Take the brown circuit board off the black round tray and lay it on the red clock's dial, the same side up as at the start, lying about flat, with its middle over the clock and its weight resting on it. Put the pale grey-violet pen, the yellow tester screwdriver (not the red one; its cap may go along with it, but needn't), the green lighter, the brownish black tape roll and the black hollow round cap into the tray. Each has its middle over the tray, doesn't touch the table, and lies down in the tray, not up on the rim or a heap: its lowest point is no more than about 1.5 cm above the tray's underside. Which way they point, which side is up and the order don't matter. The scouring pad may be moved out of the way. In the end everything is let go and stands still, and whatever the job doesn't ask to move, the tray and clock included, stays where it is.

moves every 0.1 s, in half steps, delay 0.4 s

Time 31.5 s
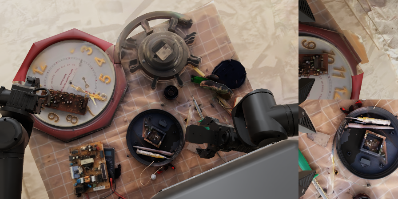C580 R546735262481598504517500599079e626626269 L401719288476597505521500598108e426642197

R540502508499500497500e519480494
R532502505
R529502508
R528502506
R522502504
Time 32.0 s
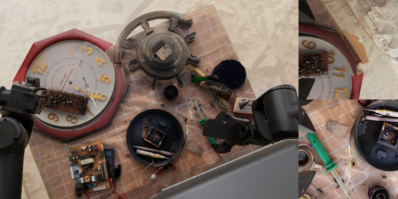C580 R558735266481598503515500599079e633618270 L401719288476597505521500598108e426642197

R519502501499498497500
R516500502
R516500504
R515500506
R512502502
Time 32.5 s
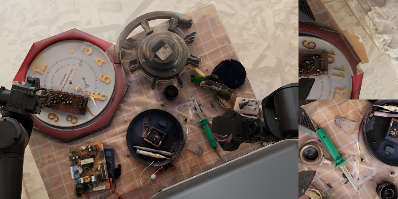C580 R564736268482598503515500599079e636613270 L401719288476597505521500598108e426642197

R509502499
R503500497
R501500496
hold
hold
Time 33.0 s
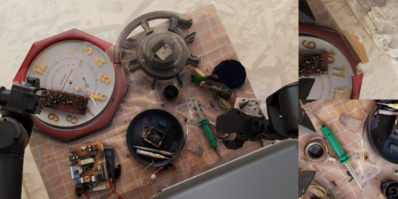C580 R567736269482598503515500599079e637611270 L401719288476597505521500598108e426642197

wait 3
R498516499500492500489
R496530499500486500489
R498532499501488498491
R497518501500494500500
R497514501
R498516506
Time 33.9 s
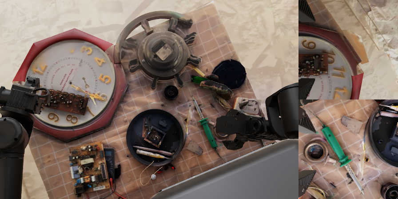C580 R567738268482598501511500599075e637612270 L401719288476597505521500598108e426642197

R499516504
R499516504
R499516502
R499514502
R499510502
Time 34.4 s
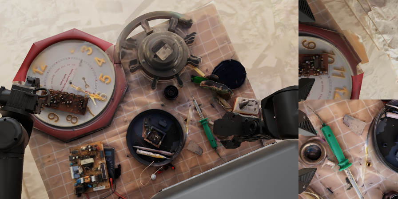C580 R567743268483598501507501600069e635616269 L401719288476597505521500598108e426642197

R499506502502498501474
R499502502502498501474
R499502502500500500480
R499500502500500500488
R499500502500500500488
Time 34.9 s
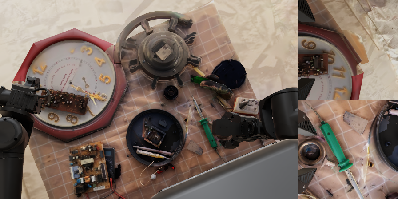C580 R567746268482598501507500600067e634617269 L401719288476597505521500598108e426642197

R499500502500500500488
R499478502
R499456502
R474436501
R449426494
R427446490
R422474491
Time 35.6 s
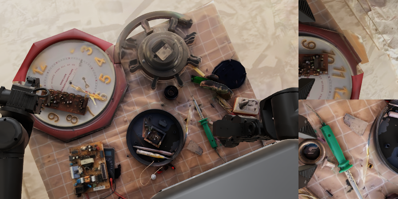C580 R567744268483598500506501600056e634617269 L401719288476597505521500598108e426642197

R425486490
R425490490
R422494491
R425498490
R425500490e443556481
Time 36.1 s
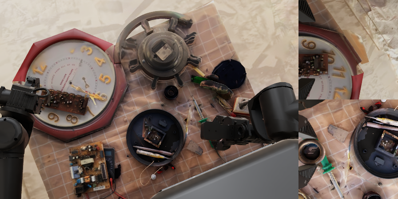C580 R555732265483599501506500600056e630620270 L401719288476597505521500598108e426642197

R426500488
R428502487
R435516487
R443524492
R456524492
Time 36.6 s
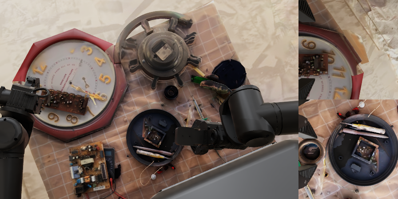C580 R536732261483599501506500600056e618634267 L401719288476597505521500598108e426642197

R466520494
R481512499e476504514
R491514501e487498519
R498520506
R501522503
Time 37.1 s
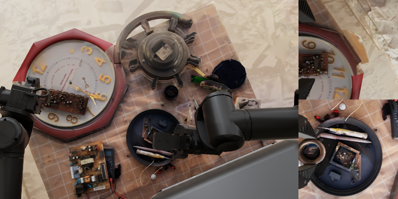C580 R522736258482598501506500600056e605642264 L401719288476597505521500598108e426642197

R498516499
R497514501
R497514501
R497514501
R497512501
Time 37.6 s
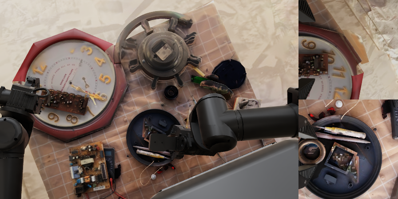C580 R520740258482598501506500600056e601643266 L401719288476597505521500598108e426642197

R497506501
hold
hold
hold
hold
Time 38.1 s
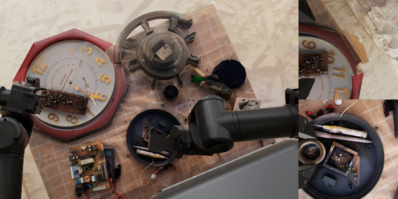C580 R520744258483598501506500600056e600643266 L401719288476597505521500598108e426642197

hold
R500500500500500500514
R500498500500500500512
R500496500500500500509
R500494500
R501470503500502500500
R502448505500504500500
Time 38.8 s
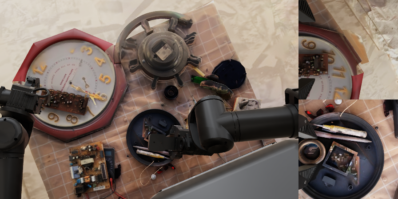C580 R520744258482598501506500600060e600643266 L401719288476597505521500598108e426642197

R501446522503518503500
R500456534505532504500
R505474538503536503500e519502473
R501484537503536503500e514502480
R506492543505536504506
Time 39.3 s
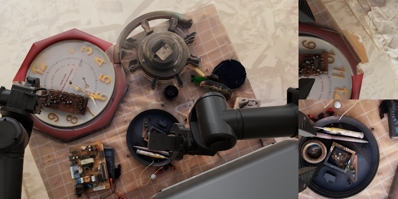C580 R519737259482598502509499600066e602643265 L401719288476597505521500598108e426642197

R503498537503538503506
R505502534503538503506
R503502533503536503500
R506504530503536503500
R504504529504536506500
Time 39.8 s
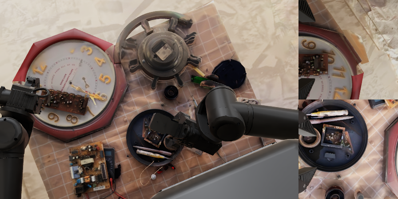C580 R519731269480597513540496592068e606644258 L401719288476597505521500598108e426642197

R505506527505536504500
R506506530503536503500
R504504529503536503505
R506504530503538503505
R502506529503536503505
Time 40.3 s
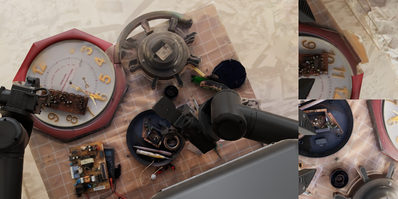C580 R519731279482596523567495574072e606646249 L401719288476597505521500598108e426642197

R505506532505536504500
R505506532505536504500
R506506530503536503500
R505506534503536503500
R506506536503538503500
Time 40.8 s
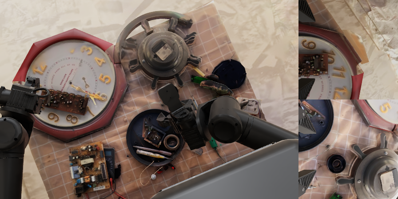C580 R519731287487594532588495548077e602648241 L401719288476597505521500598108e426642197

R506506536503536503500
R503504533503530503500
R503504527504522501500e489502517
R504502523502516501500e498502529
R503504520502510501500
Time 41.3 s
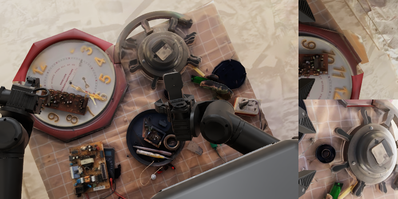C580 R520732297495592539598498517078e595650236 L401719288476597505521500598108e426642197

R502502518502510501500
R502502513500508500500
R503502516500508500500e500500523
R503502516502510501500e502500529
R503500514503506499500
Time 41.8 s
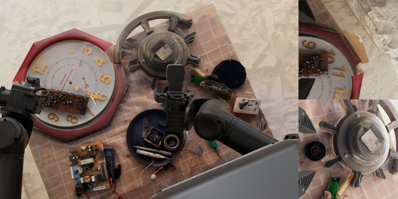C580 R520733303500591542600500501078e591651238 L401719288476597505521500598108e426642197

R502502505
hold
hold
hold
hold
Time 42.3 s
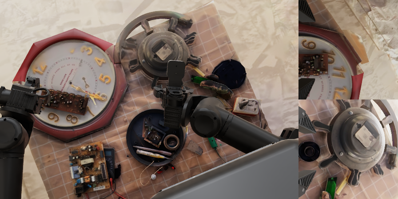C580 R520733306502590543600500494078e590651241 L401719288476597505521500598108e426642197

R501520498500500500489
R499536496500500500489
R498538493498500499491
R498520495e500500517
R498516499e504498523
R501518503
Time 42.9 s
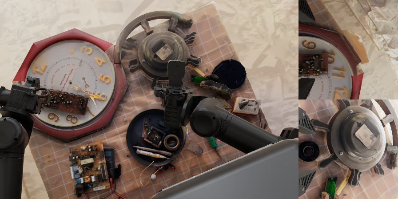C580 R521736306502590543600500494073e590651241 L401719288476597505521500598108e426642197

R500518500
R500516500
R498514499
R498514499e500498517
R498514499e501498520
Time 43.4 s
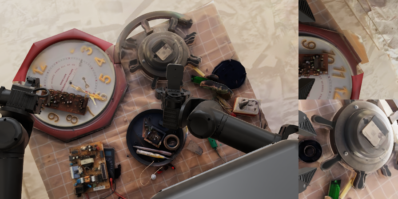C580 R520742306503591542600500493068e589651244 L401719288476597505521500598108e426642197

R501510503503498499474
R500506500500498500474
R499502497500500500479
R501500498500500500485
R501500498500500500485e504498508
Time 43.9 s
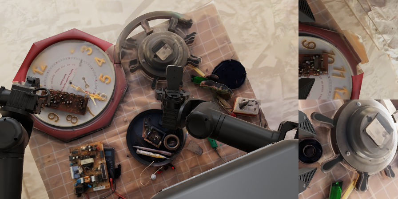C580 R520745306503591542600500493065e588651246 L401719288476597505521500598108e426642197

R501500498500500500485
hold
hold
hold
R500478500
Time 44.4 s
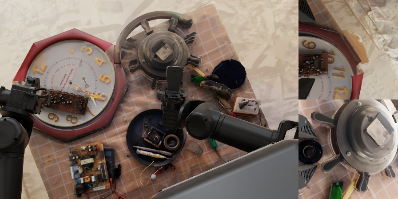C580 R520745306502591542600500493057e589651247 L401719288476597505521500598108e426642197

R500454500
R478434479500488500490
R462428458500478500490
R448452445499470502490
R450478443499466502490
R468490460499476502490
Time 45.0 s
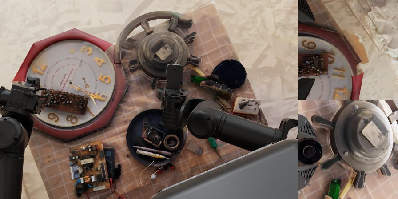C580 R520739305503590542600499494057e590650248 L401719288476597505521500598108e426642197

R466494464499476502490
R458498457500468500490
R451498448502462501490
R453498449502462501490
R453502447500462500490
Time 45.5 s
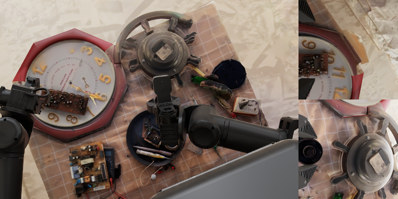C580 R510731294493591541598500518057e593650248 L401719288476597505521500598108e426642197

R450504445500462500490
R454516451500466500490
R460524458499474502490
R471526468500480500490
R479520475500484500490
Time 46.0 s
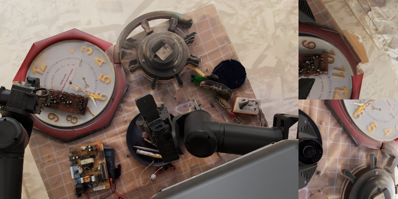C580 R499731281480591537588500548057e592649251 L401719288476597505521500598108e426642197

R488520487500492500490
R496522494
R496522494500498500490
R495518496
R497514497
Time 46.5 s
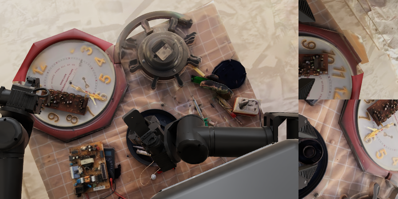C580 R491737272473591533577500564057e587650253 L401719288476597505521500598108e426642197

R496514499499498502490
R497514497
R498514499
R497508497
R496502499
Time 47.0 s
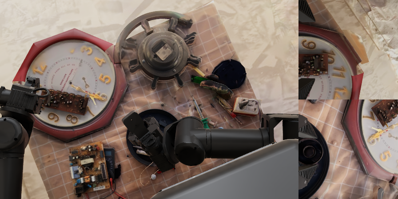C580 R490741272473591532576500565057e586650253 L401719288476597505521500598108e426642197

R496498499
hold
hold
R498498499500498500514
R498498499500498500512
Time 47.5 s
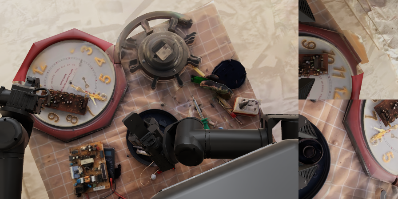C580 R490744271472591532576500565057e585650252 L401719288476597505521500598108e426642197

R501496498500498500509
R501496498
R502472501
R504448501
R523436525499492497500
R547438545498484495500
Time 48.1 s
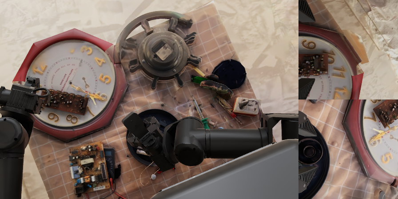C580 R490743271472591532575500566067e586650253 L401719288476597505521500598108e426642197

R556460567501484496493
R553482564499484496493
R553496553498484493494
R551496557500482494493
R552500555498480493494
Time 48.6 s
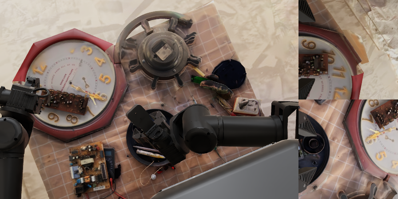C580 R496731276472592527570500572066e593647260 L401719288476597505521500598108e426642197

R554502556498482493500
R551500557498482493493
R555502554498480493494
R554502556498480493500
R557502555498480493500
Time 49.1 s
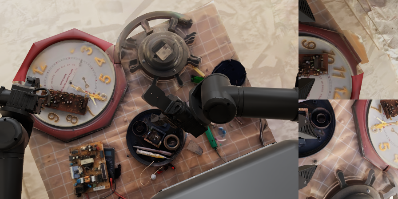C580 R509730288472594520557499582057e603639272 L401719288476597505521500598108e426642197

R556502557498480493500
R557504555501482492500e519468524
R557504555501484492500e518470520
R554502550498484493500
R549502548500486494500
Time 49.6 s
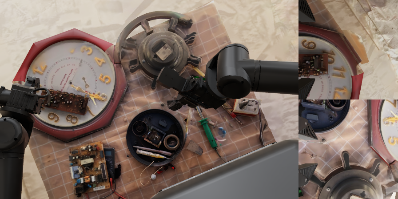C580 R522731300474596511540500592051e609630282 L401719288476597505521500598108e426642197

R534502536499492496500
R527502525499494497500
R525500524
R525502524501496498500
R519502518
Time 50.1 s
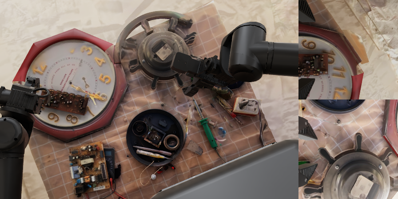C580 R534732311478597506527500596051e613622287 L401719288476597505521500598108e426642197

R515500516501498498500
R514500514
R512500513501498498500
R515502512
R513502511501498498500
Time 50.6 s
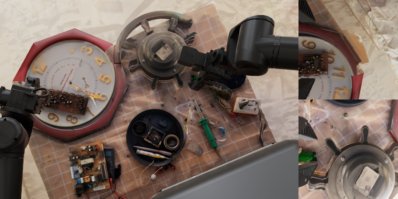C580 R539732316478598505523500597051e615619289 L401719288476597505521500598108e426642197

R509502510
R502500505
hold
hold
hold
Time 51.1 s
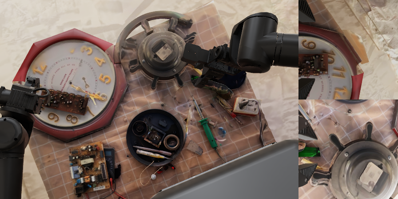C580 R542733318480598505522500598051e615618290 L401719288476597505521500598108e426642197

R501516498499498497483
R501534496499498496483
R498540493499500497487
R500534494499500497494
R501530496
R499520497499500497500
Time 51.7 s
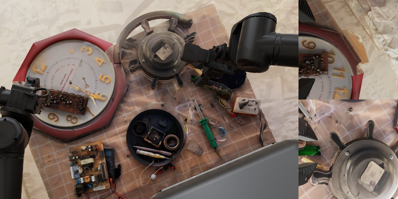C580 R542735319481598504521500598043e614618290 L401719288476597505521500598108e426642197

R501516496
R501516496
R501516498
R501518496
R501516496
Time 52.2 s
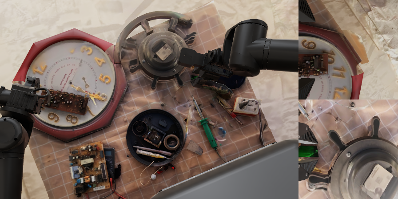C580 R542741318483598504521500598034e610622289 L401719288476597505521500598108e426642197

R501512496
R501506496500500500478
R501504498500500500478
R501502498500500500483
R501502498500500500488
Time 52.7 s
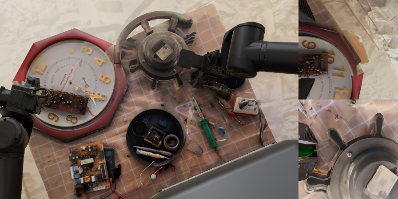C580 R542745318483598504521500598034e609624289 L401719288476597505521500598108e426642197

R501502498500500500488
R501502498500500500488
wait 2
R494502500
R484500503
R475498504501500504490
R467494503501498509490
R473488503503496516490
R478484503504496525490
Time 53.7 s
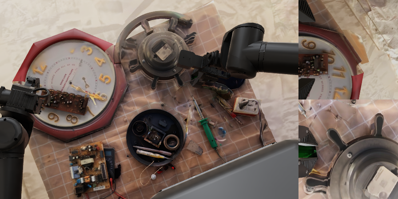C580 R542745318483598504521500598025e609624289 L401719288476597505521500598108e426642197

R492482499506496530490
R494478498507496534490
R496476494504496536490
R499478496504498536490
R502480501504500525490
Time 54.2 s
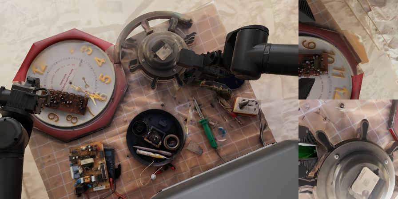C580 R535743320468595506518500598025e612623287 L401719288476597505521500598108e426642197

R500482500503500516490
R490472505502500505490
R494470504498502493490
R476456489497506490490
R469448474497510490490
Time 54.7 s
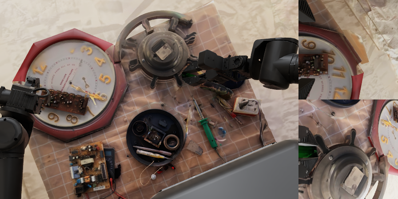C580 R532736319442581509516500599025e622620282 L401719288476597505521500598108e426642197

R462466448496512488490
R459484442495514485490
R453492436492512486490
R454494440493514485490e457548491
R454496440494516483490e446558484
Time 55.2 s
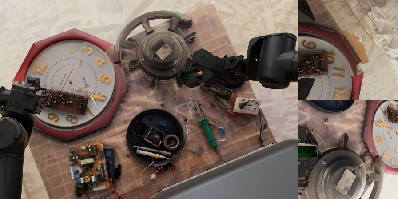C580 R529729315449586511522501598025e623618283 L401719288476597505521500598108e426642197

R457496444492514486490
R460500445493514485490
R460506445494516483490
R457506437490516486490
R463520444492514486490
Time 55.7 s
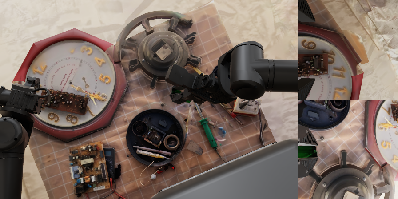C580 R520728300465593512535502593025e613627281 L401719288476597505521500598108e426642197

R468530452495510490490
R474532454495508492490
R481526463496506492490
R489514479
R495516490
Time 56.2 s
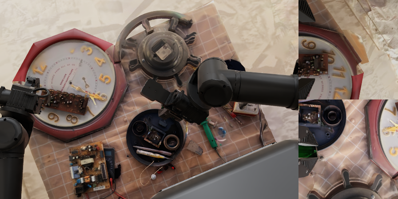C580 R512731286481598510548500588025e598639276 L401719288476597505521500598108e426642197

R499522497
R499522496
R497518497
R499516497
R498514499
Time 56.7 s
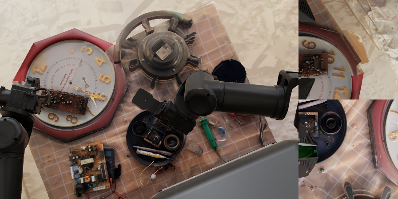C580 R508737281485598509551500586025e591643272 L401719288476597505521500598108e426642197

R498514499
R496514499
R496508499
hold
hold
